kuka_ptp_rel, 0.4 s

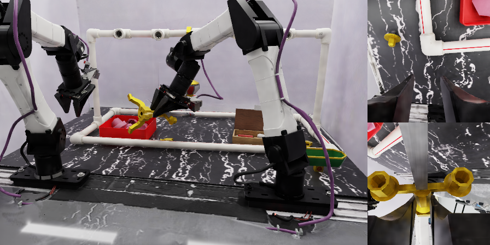R joints 45 112 90 -53 -27 89, 226 71 140, -14 48 -86, -66 -69 -28, 20. L joints 8 65 50 -48 -4 17, 237 361 129, 44 12 -89, -9 -98 -18, 42. Camera -589 -155 383, 94 15 -31, 16 -99 0

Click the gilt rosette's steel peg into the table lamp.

R: PTP_REL {A1 0.53, A2 0.35, A3 -0.43, A4 2.50, A5 0.51, A6 2.85}
R: GRIP(5.8)
L: PTP_REL {A1 7.23, A2 6.73, A3 -6.84, A4 18.56, A5 -4.25, A6 9.95}
L: GRIP(42.2)
